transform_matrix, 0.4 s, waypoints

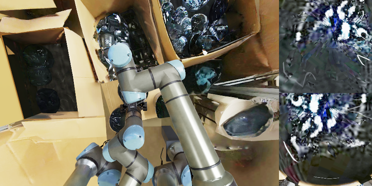R 552 95 420, -17 -3 -98, -9 100 -2, 88. L 393 80 424, 25 2 -97, 9 -100 0, 88. Camera 530 49 1089, -13 -1 -99, -3 -100 1
right matrix: -0.981 -0.087 -0.172 0.552 -0.083 0.996 -0.031 0.095 0.174 -0.016 -0.985 0.420; gripper: 0.088
left matrix: 0.964 0.089 0.249 0.393 0.087 -0.996 0.021 0.080 0.250 0.001 -0.968 0.424; gripper: 0.088

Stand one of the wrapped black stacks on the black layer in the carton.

right matrix: -0.982 -0.086 -0.169 0.548 -0.082 0.996 -0.030 0.095 0.171 -0.016 -0.985 0.422
left matrix: 0.958 0.089 0.273 0.394 0.084 -0.996 0.030 0.081 0.275 -0.006 -0.961 0.423
